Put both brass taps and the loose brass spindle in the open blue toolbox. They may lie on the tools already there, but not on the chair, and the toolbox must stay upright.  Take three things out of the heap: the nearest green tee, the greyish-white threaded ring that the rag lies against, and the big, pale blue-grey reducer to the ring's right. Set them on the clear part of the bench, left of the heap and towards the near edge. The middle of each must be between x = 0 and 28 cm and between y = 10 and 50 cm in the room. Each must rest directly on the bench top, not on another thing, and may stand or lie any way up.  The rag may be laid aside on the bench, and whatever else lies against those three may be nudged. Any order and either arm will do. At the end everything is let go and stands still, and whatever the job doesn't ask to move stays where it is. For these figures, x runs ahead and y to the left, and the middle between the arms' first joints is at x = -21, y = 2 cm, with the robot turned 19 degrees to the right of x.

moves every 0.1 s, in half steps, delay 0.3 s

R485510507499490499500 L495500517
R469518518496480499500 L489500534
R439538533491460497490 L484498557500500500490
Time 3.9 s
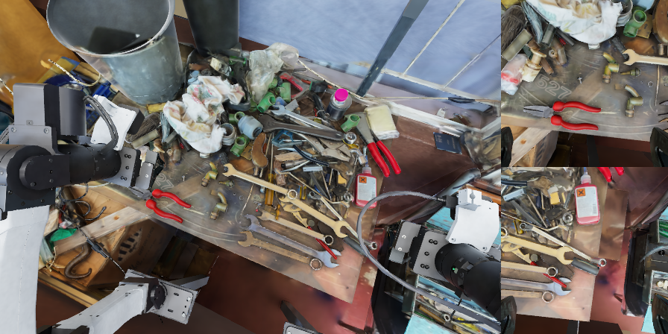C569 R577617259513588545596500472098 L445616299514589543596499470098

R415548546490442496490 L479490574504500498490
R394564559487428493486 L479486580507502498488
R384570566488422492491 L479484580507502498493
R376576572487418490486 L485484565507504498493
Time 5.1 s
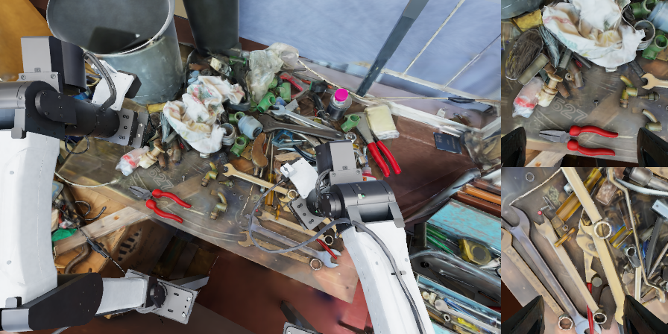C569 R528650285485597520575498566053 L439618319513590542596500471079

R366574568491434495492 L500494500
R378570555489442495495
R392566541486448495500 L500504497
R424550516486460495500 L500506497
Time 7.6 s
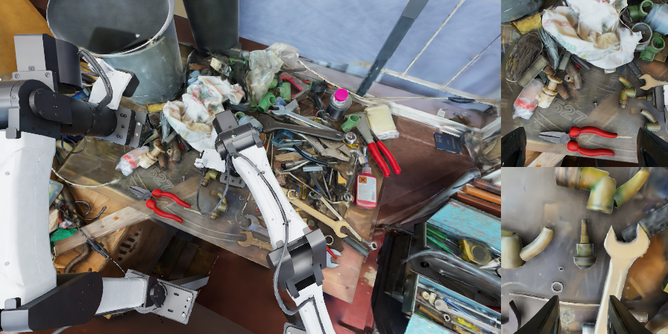C569 R489674308484599502522502598035 L439616319514589543595499470079

R481490546543510505500
R496490557537512508500
R501498559530510506500
R505508547523510505500
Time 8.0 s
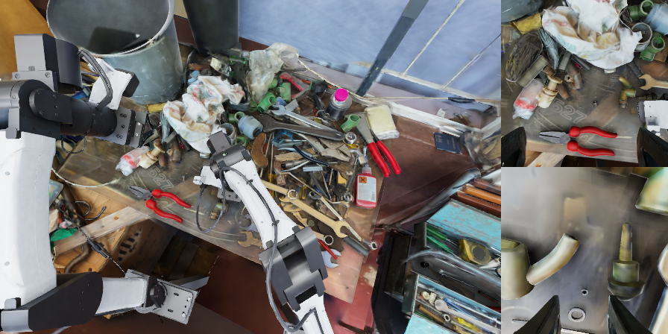C569 R486687301489599504521498598035 L439616319514589543595499470079

R507506537517508502500
R508506535514508503500
R508498532513508501500
R508498532513508501500
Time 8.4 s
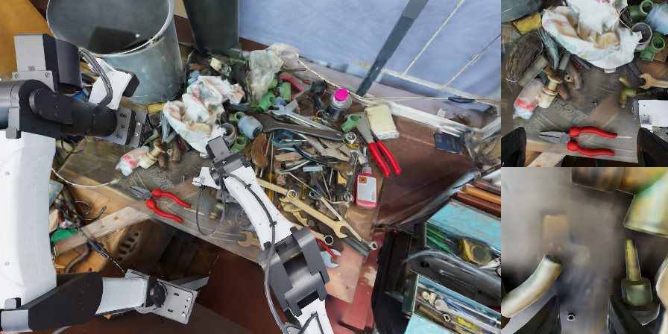C569 R485690304488599509521493598035 L439616319514589543595499470079

R508498532513508501500
R508498532513508501500
R508498532513508501500
R508498530513508501500
R508498524510506501500
R508498524510504501500
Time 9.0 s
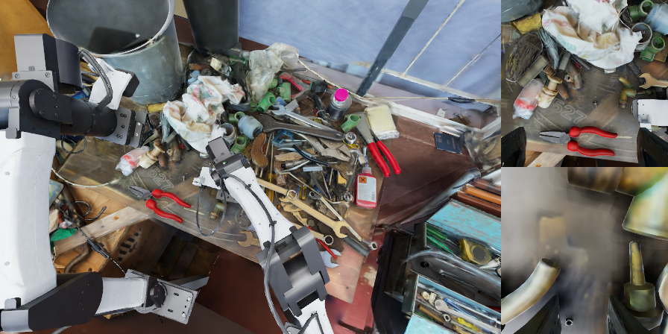C569 R485690305487599510522493597035 L439616319514589543595499470079

R508498524510504501500
R508498524510504501500
R508498524510504501500
R508498524510504501500
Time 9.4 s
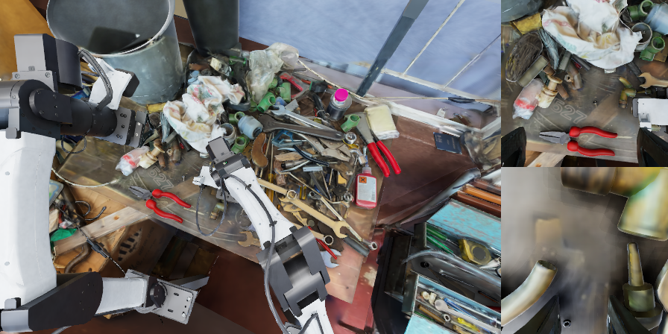C569 R485690305487599511523493597035 L439616319514589543595499470079

R508498524511504500500
R508498524511504500500
R508498524510504498500
R508498524510504498500
R508498524510504498500
R503492508510502498500
R500484494508502500500
